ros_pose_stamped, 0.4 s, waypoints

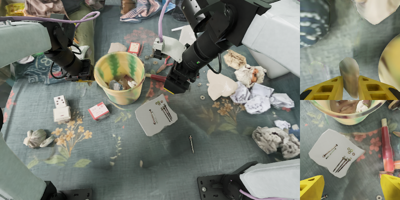R 304 -91 186, 15 34 -93, 90 -44 -1, 66. L 399 194 56, 14 -18 -97, -6 -98 18, 16. Camera 48 18 552, 45 -9 -89, -9 -99 6
right_pose: {position: {x: 0.3039, y: -0.0912, z: 0.1855}, orientation: {x: -0.833, y: -0.520, z: -0.157, w: 0.106}}
right_gripper: {position: 0.0663}
left_pose: {position: {x: 0.3988, y: 0.1941, z: 0.0559}, orientation: {x: 0.993, y: -0.024, z: 0.073, w: 0.090}}
left_gripper: {position: 0.0160}

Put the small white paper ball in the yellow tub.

right_pose: {position: {x: 0.2755, y: -0.1982, z: 0.1646}, orientation: {x: -0.946, y: -0.279, z: -0.165, w: 0.032}}
right_gripper: {position: 0.0654}
left_pose: {position: {x: 0.3962, y: 0.1935, z: 0.0546}, orientation: {x: 0.993, y: -0.026, z: 0.066, w: 0.093}}
left_gripper: {position: 0.0141}
